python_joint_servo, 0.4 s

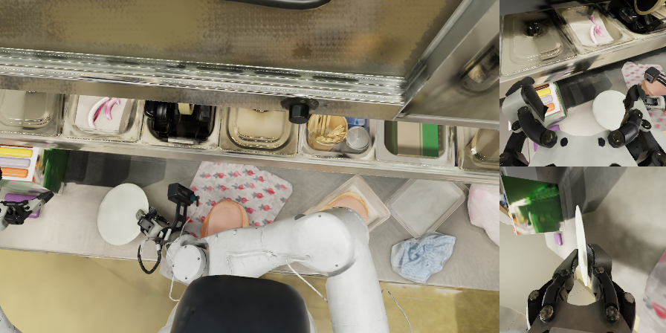R joints -161 105 145 -99 112 -8 -44, 326 265 61, 50 71 -50, -10 -52 -85, 12. L joints 92 -56 -153 -121 0 -29 -82, 353 448 286, 88 -38 -29, -38 -92 4, 120. Camera 184 -18 1118, 26 2 -96, 8 -100 0
right.servo_j([-2.809, 1.836, 2.536, -1.730, 1.955, -0.140, -0.764])
right.gripper.move(0.012)
left.servo_j([1.607, -0.978, -2.667, -2.114, 0.003, -0.504, -1.427])
left.gripper.move(0.120)

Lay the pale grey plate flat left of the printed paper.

right.servo_j([-2.810, 1.776, 2.619, -1.651, 2.215, 0.067, -0.595])
right.gripper.move(0.034)
